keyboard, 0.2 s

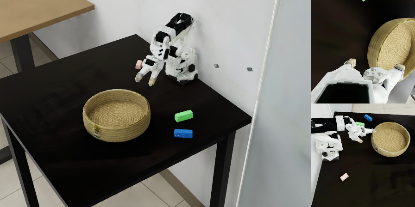R -27 788 1122, -25 91 -32, -55 -40 -73, 77. Camera 854, 0 61 79, 100 0 0

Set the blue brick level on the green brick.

> d9 s28 i1 q6 l2 x20
